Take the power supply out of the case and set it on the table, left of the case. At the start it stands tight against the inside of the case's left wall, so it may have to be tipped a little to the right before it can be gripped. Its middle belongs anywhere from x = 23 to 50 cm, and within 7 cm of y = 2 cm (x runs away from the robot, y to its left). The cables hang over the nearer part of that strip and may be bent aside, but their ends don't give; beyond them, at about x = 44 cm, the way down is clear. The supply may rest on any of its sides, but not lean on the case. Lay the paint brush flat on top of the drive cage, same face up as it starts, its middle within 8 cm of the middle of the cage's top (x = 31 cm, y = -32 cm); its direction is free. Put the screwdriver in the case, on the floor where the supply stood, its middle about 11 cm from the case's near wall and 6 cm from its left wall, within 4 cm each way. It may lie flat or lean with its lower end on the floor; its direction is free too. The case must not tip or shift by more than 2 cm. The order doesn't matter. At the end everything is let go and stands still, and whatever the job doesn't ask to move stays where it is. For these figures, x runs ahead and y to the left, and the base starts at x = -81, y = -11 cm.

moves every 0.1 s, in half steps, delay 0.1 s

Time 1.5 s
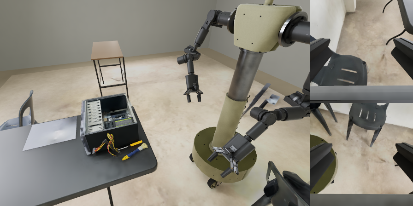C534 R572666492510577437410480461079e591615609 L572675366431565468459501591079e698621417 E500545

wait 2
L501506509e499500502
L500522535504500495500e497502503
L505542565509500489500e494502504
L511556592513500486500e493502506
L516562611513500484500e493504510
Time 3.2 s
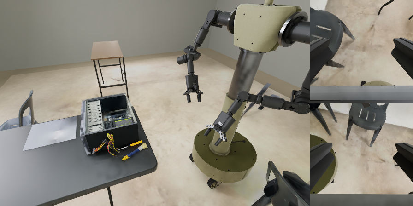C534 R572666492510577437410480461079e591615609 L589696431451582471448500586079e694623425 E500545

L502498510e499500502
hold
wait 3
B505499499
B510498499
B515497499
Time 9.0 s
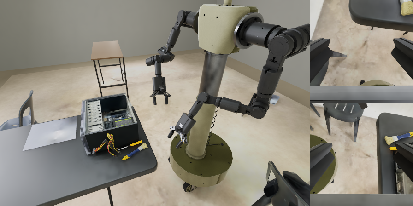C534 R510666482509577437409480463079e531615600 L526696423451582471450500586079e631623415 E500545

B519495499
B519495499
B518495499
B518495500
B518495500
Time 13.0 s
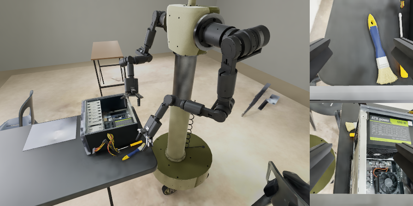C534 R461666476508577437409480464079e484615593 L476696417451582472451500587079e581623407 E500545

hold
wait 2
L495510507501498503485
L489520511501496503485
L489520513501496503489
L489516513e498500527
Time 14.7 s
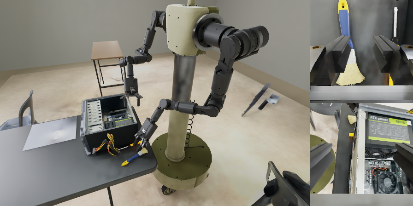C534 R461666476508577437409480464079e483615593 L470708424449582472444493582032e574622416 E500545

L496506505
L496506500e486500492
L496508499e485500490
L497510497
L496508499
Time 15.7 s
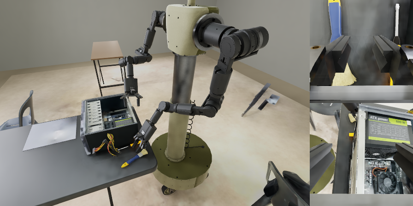C534 R461666476508577437409480464079e483615593 L469712424449581472444493582032e572622415 E500545

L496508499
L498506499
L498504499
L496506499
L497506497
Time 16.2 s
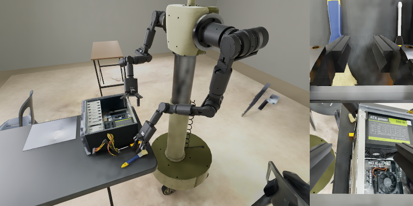C534 R461666476508577437409480464079e483615593 L468714423449581472444493582032e571621415 E500545

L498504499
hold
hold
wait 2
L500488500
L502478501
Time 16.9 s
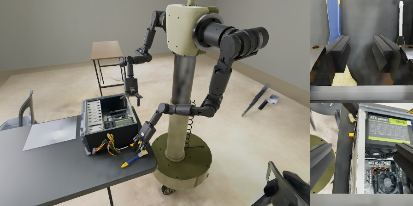C534 R461666476508577437409480464079e483615593 L468713423449581472444493582032e570621415 E500545

L503476499
L502486501
L505494493499496497506
L506494485497492497506
L507494483499492497505
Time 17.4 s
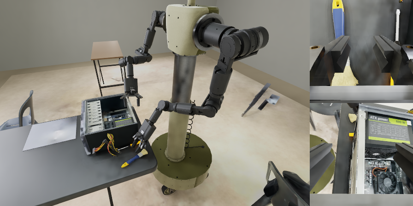C534 R461666476508577437409480464079e483615593 L469709422451582470441495581036e571622415 E500545

L505494487499496497500
L505494487498496499500
L505496487498496499500
L502496490498496499500e490500492
L503496493499496497505e488500491
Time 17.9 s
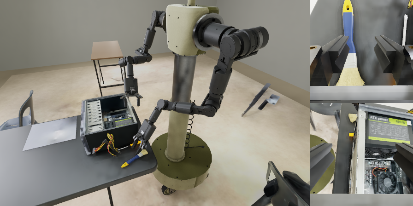C534 R461666476508577437409480464079e483615593 L470708419453582467437496578037e571621415 E500545

L503496493499498497505
L503498493498498499500
L503498493
L503498493498498499500
L503498493499496497500
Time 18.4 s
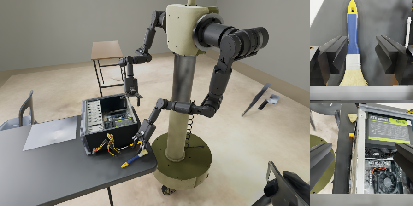C534 R461666476508577437409480464079e483615593 L470707417455582465436498577040e570621415 E500545

L502498494
L502498494
L503498493498498499500
L502498494
L500496494498496499500
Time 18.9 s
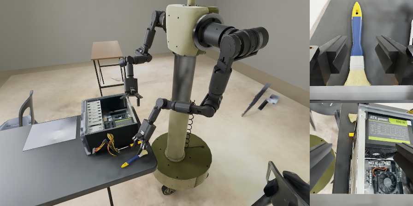C534 R461666476508577437409480464079e483615593 L471706415457582463434499575040e569621415 E500545

L503496493
L502496494e493500491
L502500494501498498500e494500489
L501502496
hold
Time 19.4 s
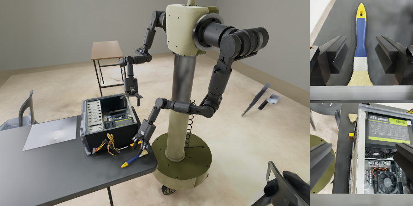C534 R461666476508577437409480464079e483615593 L471705414458582462432500574040e568621414 E500545

hold
hold
L499508497
L496514494498502499500
L493514495
L493512495
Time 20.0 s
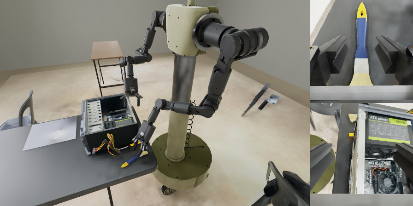C534 R461666476508577437409480464079e483615593 L471707413458582461433501574040e568621414 E500545

L494512493
L495512496499502502500
L497510497
L497508497
L496506499
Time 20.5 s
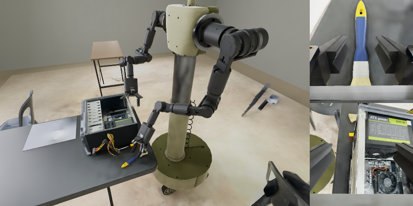C534 R461666476508577437409480464079e483615593 L470710412457582462434501575040e566621413 E500545

L496506499
L499506497
L499506497
L496506499
L496506499
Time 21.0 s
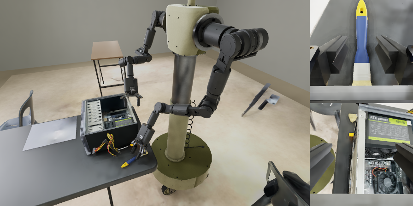C534 R461666476508577437409480464079e483615593 L469712411457582461434501575040e566621413 E500545

L499508497
L498506499
L498504499
L496506499
L496508499
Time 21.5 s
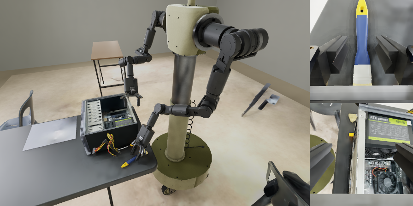C534 R461666476508577437409480464079e483615593 L469714411457582461434501575040e565620413 E500545

L496506499
L498504499
hold
hold
hold
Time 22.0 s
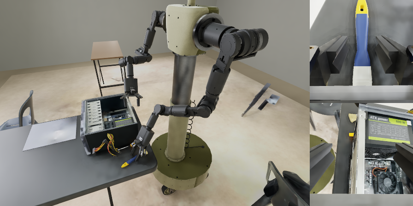C534 R461666476508577437409480464079e483615593 L469715411457582461434501575040e564620413 E500545

hold
L500500500500500500460
L500500500500500500460
L500502500500500500473
L500502500500500500483
L500500500500500500483
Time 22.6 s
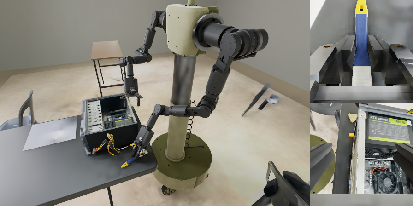C534 R461666476508577437409480464079e483615593 L468715411457582461434501575019e564620413 E500545

L500500500500500500483
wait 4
L500494500
L500486500
L510488502
L519490505
L520494508
L517494507
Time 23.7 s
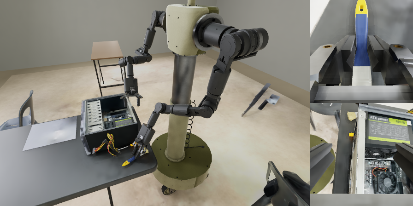C534 R461666476508577437409480464079e483615593 L471712412457582462433500575019e567621413 E500545

L515494506
L514494503
L511496504
L509498504
L509496504
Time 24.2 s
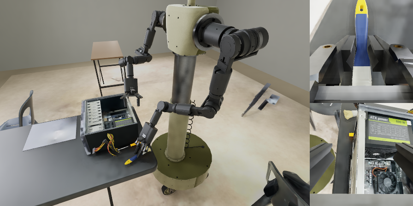C534 R461666476508577437409480464079e483615593 L474710413457582462434500575019e570622413 E500545

L509496504
L509498504
L507498503
L507496503
L507496503
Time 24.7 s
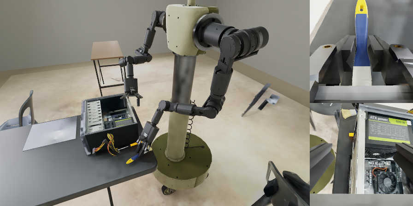C534 R461666476508577437409480464079e483615593 L476709414457582462434500575019e572622413 E500545

L507498503
L506498502
L506498502
L506498502
L507498503
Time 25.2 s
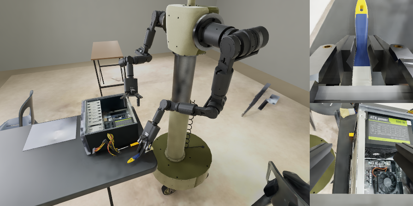C534 R461666476508577437409480464079e483615593 L478708414457582462433500575019e574622413 E500545

L508498501
L508498501
L506498502e513500511
Le511500511
hold
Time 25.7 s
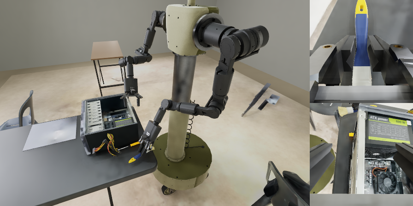C534 R461666476508577437409480464079e483615593 L480708414457582461434501575019e576622414 E500545

hold
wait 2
L502488501
L502476501
L500474500
L500474500
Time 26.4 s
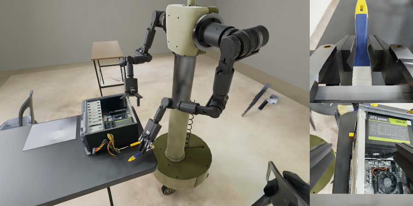C534 R461666476508577437409480464079e483615593 L479703415457582461434501575019e577622415 E500545

L502474501
L502474501
L500474500
L500476500
L500474500
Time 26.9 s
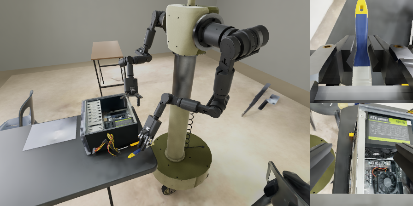C534 R461666476508577437409480464079e483615593 L479696415457582461434501575019e578622415 E500545

L502472501
L502474501
L500474500
L500474500
L500474500e507500514
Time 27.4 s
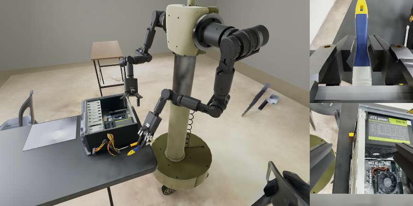C534 R461666476508577437409480464079e483615593 L479689414457582461434501575019e579622416 E500545

L500472500e507500516
L502474501
L500476500
L500474500
L500472500
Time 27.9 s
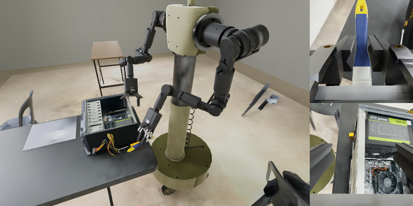C534 R461666476508577437409480464079e483615593 L480682415457582461434501575019e579622418 E500545

L500474500
L500474500
L500472500
L500472500
L500480500
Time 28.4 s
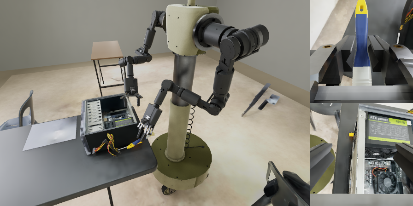C534 R461666476508577437409480464079e483615593 L480674415458582461434501575019e578622419 E500545

L499480502500504500490
L499476502500508500490
L500474500500510500490
L500472500500510500490
L500484500
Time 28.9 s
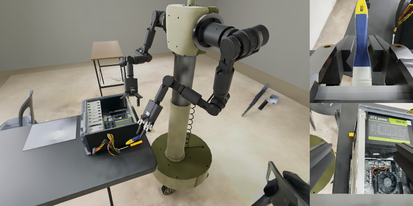C534 R461666476508577437409480464079e483615593 L479667415455582465439501579019e579622418 E500545

L499492502500516500490e517502490
L499492504500532500490e531504471
L500494504502536501490
L500494504500536500490
L500494504500536500490
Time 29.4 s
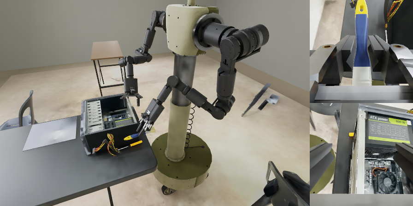C534 R461666476508577437409480464079e483613593 L479665416447582478462501593019e582620407 E500545

L499496504501534498490e523458425
R502496501 L500490500500536500490e500434375
L501490503500536500490
L503490499498538499490e442406331
R500510500 L499488502500536500490e451412356
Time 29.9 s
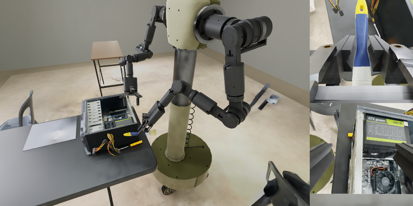C534 R460664476508577437409480464079e485607594 L479664419443582498495498600019e582607379 E500545

R500516500 L497490490496538500490
R501516503 L497490501500536500490
R501514503 L499492504500536500490
R500512500 L499492502500534500490e492454450
R500508500 L499490502500536500490
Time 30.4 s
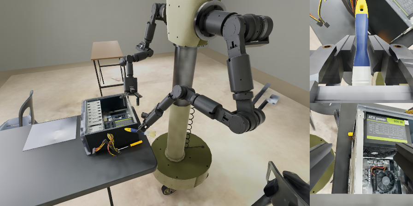C534 R460665477508577437409480464079e486604594 L479663419446582517530500595019e575590355 E500545

R500506500 L499490502500536500490
R500504500 L499492502500534500490e491462468
L499492504500534500490e489464474
L500492504503534499490
L499492502503534499490
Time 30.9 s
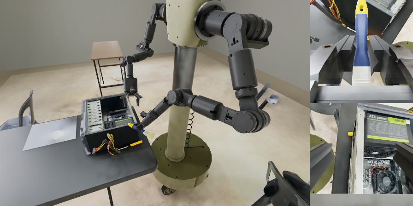C534 R460666477508577437409480464079e486604594 L479660421455582535561500579019e571579345 E500545

L497490501501534498490e472466483
L499490504501534498490
L499490504503534499490
L499488504502534501490e467476498
L497490503500534500490e468488505
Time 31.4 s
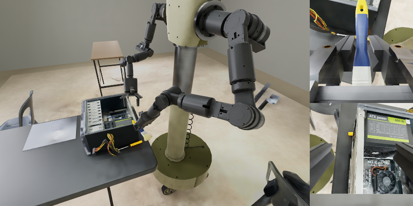C534 R460666477508577437409480464079e486604594 L480659421470582548585500553019e562570340 E500545

L498490506501534498490
L499490504501532498490
L498488506503534499490e467510524
L499492504503520499490e486518520
L497496503
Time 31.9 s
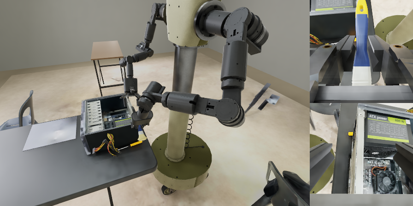C534 R460666477508577437409480464079e486604594 L479657422485582555596500526019e554569343 E500545

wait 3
B505499499
B510498499
B515497498
B518495498
B518495498
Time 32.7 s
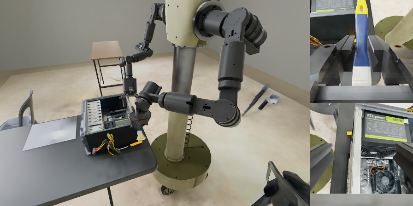C534 R458666476507577437409480464079e484604593 L477657421485582555597499526019e550570343 E500545

B518495498
B518495498
B518495498
B518495498
B518495498
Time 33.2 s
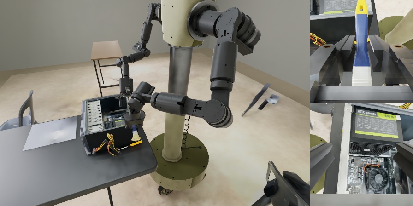C534 R452666476507577437409480465079e478604593 L470657421486582556597499526019e544570342 E500545

B518495498
B518495498
B518495498
B518495498
B518495498
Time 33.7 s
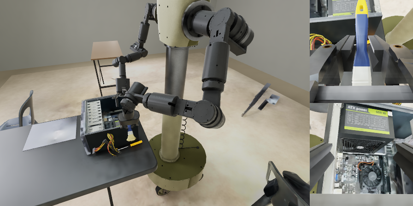C534 R445666476507577437409480465079e473604593 L464657421486582556597499525019e537570341 E500545

B513496499
B509497499
hold
hold
hold
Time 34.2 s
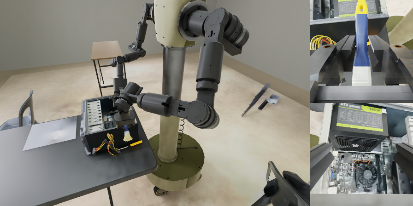C534 R442666475507577437408480465079e470604592 L460657420486582556597499525019e533570342 E500545

hold
L491500501500498500490e497502503
L467506507499494502490e484508513
L439514515499488502490e468516528
L412518524499484502490e453522546
L396520533499480502490e441526561
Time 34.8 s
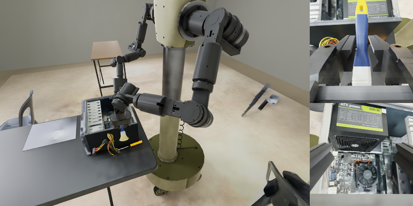C534 R442666475507577437408480465079e470604592 L449660423481582554594500533019e526573348 E500545

L382518545500478504490e434522573
L376516558500478504490e425518585
L382512569502480501490e423510597
L391506574502480501490e425502602
L402498583502480501490e433494603
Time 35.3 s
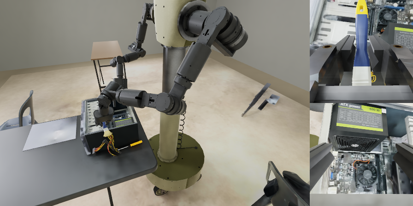C534 R442666475507577437408480465079e470604592 L418665438469582549585501552019e508577370 E500545

L416494586500484500490e439486605
L432488583501486498490e447478600
L449488579501490498490e458476589
L463490565500492500490e469476572
L476488551500494500490e480482552
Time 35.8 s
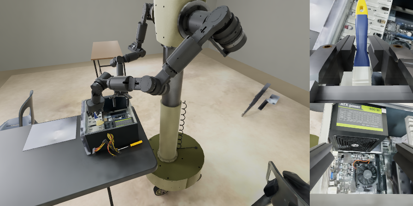C534 R442666476507577437408480465079e470604592 L401663459464582545578500563019e496573393 E500545

L487492529e488488532
L496496511e496494511
L499498504
hold
hold
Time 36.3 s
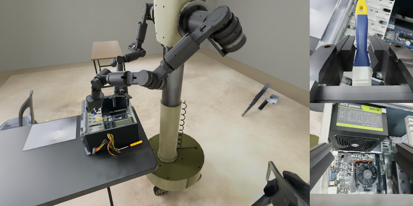C534 R442666476507577437408480466079e470604593 L399663462464582544577500563019e493571400 E500545

hold
L497510501
L495520502
L492526504
L492526504
L495526502e492500531
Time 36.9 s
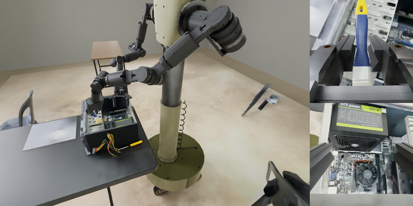C534 R442666476507577437408480466079e470605592 L398669462464582544578501563019e491570405 E500545

L497518503
R497506501 L497522503
L496518505
L497520501
R500494500 L498510499500498500514
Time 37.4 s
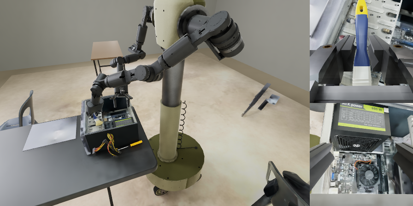C534 R443668475507577437408480465079e469608592 L397673463464582544577500564019e490570410 E500545

R502492501
R500494500
R500496500 L499502502501500498492
L500502500501500498488
L500502500500500500491
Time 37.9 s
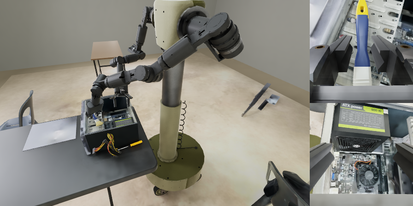C534 R443667475507577437408480465079e469609592 L396673464464582544577500564019e489570410 E500545

Le498486506
Le495482507
L499496502e503494510
L499500497500500500517e505498510
L500500496499500502517e503496510
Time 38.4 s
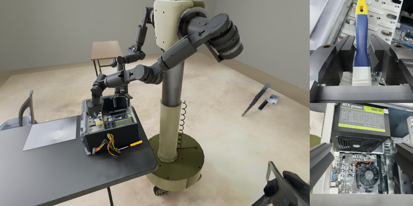C534 R443667475507577437408480465079e469610593 L396673464464582545577499564023e489570409 E500545

L499500497499500502513e503496510
L501504498e504496523
Le505498521
Le506500519
Le506500517
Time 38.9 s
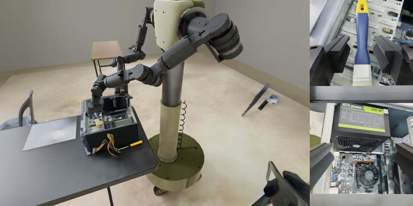C534 R443667475507577437408480465079e469610593 L397673464464582544577500564035e489570407 E500545

L504490495e517524489
L505480491e527540468
L508478490e522528474
L512480492e519518479
R500496500 L514476492
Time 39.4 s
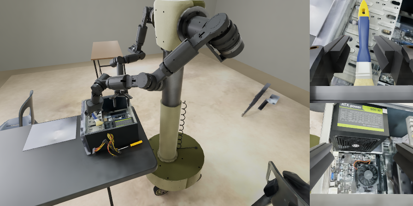C534 R442666476507577437408480465079e469609593 L397668462463582544577500564035e493576401 E500545

L513476494
L512486496
L508496501e506512502
L507502505e503510510
L506502507
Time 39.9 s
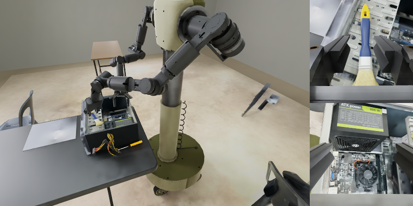C534 R442666475507577437408480465079e469608593 L398665459462582543576501565035e495579396 E500545

L506502507
L506502507
L506502507
L503500503
hold
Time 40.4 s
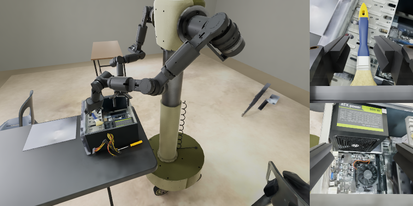C534 R442666475507577437408480465079e469608593 L399665460463582544577500564035e495579397 E500545

hold
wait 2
L506500502500502500500e499498502
L518504504498506499500e505506498
L534506506496510499500e515518495
L550510504494514498500e525530490
